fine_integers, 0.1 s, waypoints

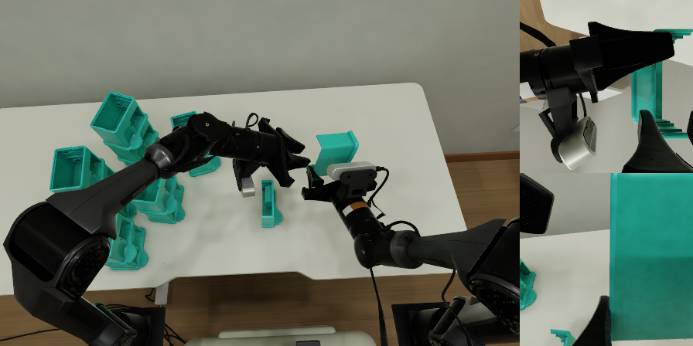R 322 -122 189, 89 26 -38, 19 -96 -22, 79. L 320 -52 267, 9 -83 -56, 94 25 -21, 29. Camera 25 8 852, 40 3 -91, -1 -100 -4
32203,-12182,18897,-23892,-602,-15545,7932,31974,-5222,26728,13155,19255,-9449,2940

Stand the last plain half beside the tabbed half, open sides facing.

32203,-12182,18897,-23893,-653,-15469,3907,31963,-6222,26228,13138,19286,-9493,3050
